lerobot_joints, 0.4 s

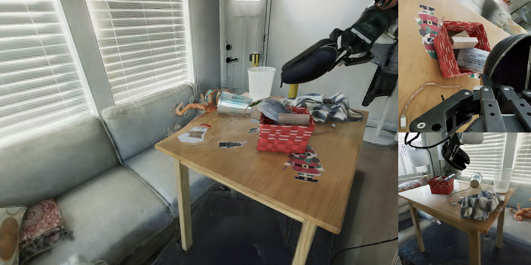R joints 5 -33 -35 -139 33 101 27, 386 -51 199, 23 76 -61, 79 22 58, 6. Camera 151 593 330, 71 -52 -48, -62 -78 -7
{"j1.pos": 4.5, "j2.pos": -32.9, "j3.pos": -35.2, "j4.pos": -138.7, "j5.pos": 33.4, "j6.pos": 100.9, "j7.pos": 26.6, "grip.pos": 7}

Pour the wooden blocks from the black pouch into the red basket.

{"j1.pos": 5.9, "j2.pos": -28.4, "j3.pos": -31.1, "j4.pos": -136.0, "j5.pos": 23.3, "j6.pos": 110.9, "j7.pos": 16.9, "grip.pos": 0}
